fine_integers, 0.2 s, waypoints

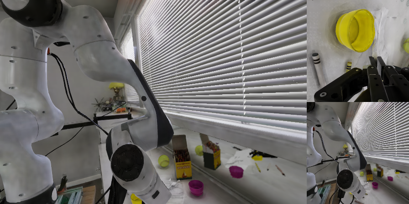R 373 16 49, 28 68 -68, 26 63 73, 9. Camera 263 -527 416, 26 96 -6, 96 -27 -9
37258,1586,4931,5342,26969,11769,851

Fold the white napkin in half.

37228,1812,5045,5309,26979,11796,239
